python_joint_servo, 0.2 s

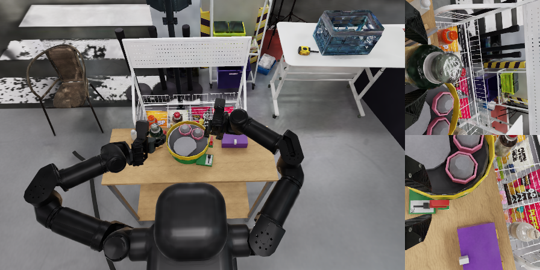R joints -99 -36 97 -86 -171 29 -75, 543 -103 277, 25 5 -97, -16 -98 -9, 35. L joints 69 112 69 -130 122 17 51, 533 180 334, 80 -15 -58, -18 -98 1, 67. Camera -147 -31 1361, 54 -1 -84, -2 -100 1
right.servo_j([-1.730, -0.629, 1.697, -1.492, -2.986, 0.499, -1.310])
right.gripper.move(0.035)
left.servo_j([1.204, 1.953, 1.205, -2.270, 2.127, 0.299, 0.894])
left.gripper.move(0.067)

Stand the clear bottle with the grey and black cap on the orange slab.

right.servo_j([-1.732, -0.627, 1.696, -1.487, -2.987, 0.501, -1.309])
right.gripper.move(0.036)
left.servo_j([1.203, 2.026, 1.182, -2.278, 2.139, 0.229, 0.941])
left.gripper.move(0.055)
